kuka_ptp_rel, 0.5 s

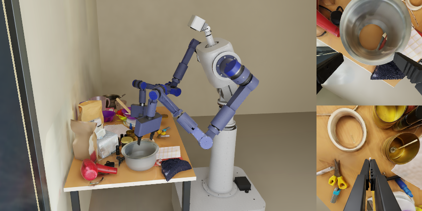R joints -39 101 62 -79 9 102 -37, 481 -42 87, 6 13 -99, 94 -35 1, 2. L joints 28 80 -68 -99 -35 116 19, 479 359 185, 15 -21 -97, -80 -60 0, 81. Camera 560 1774 902, -10 -93 -34, -99 11 0

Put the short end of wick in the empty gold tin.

R: PTP_REL {A1 1.19, A2 5.55, A3 5.05, A4 10.52, A5 -1.12, A6 -15.74, A7 5.15}
R: GRIP(0.0)
L: GRIP(81.6)
